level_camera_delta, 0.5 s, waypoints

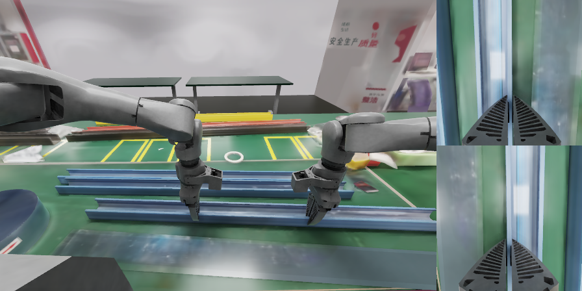R 316 537 402, 0 100 0, 5 0 100, 7. L -84 535 421, 0 100 0, -5 0 -100, 7. Base. Camera 576, -1 50 87, 100 1 0

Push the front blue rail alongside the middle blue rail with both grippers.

R500492499500500500493 L500492498500500500493 B500500500
